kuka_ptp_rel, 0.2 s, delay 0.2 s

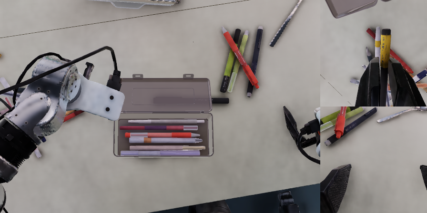R joints 12 -35 -23 0 17 15 37, 275 -320 35, 89 13 -44, 22 -97 15, 82. L joints -86 45 -80 15 -5 20 -79, 328 100 86, 2 -5 -100, -90 43 -4, 10. Camera 142 -15 844, 20 -3 -98, -15 -99 0

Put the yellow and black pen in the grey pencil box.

R: GRIP(82.0)
L: PTP_REL {A1 1.68, A2 -15.75, A3 3.65, A4 -2.52, A5 0.17, A6 21.61, A7 8.75}
L: GRIP(0.0)
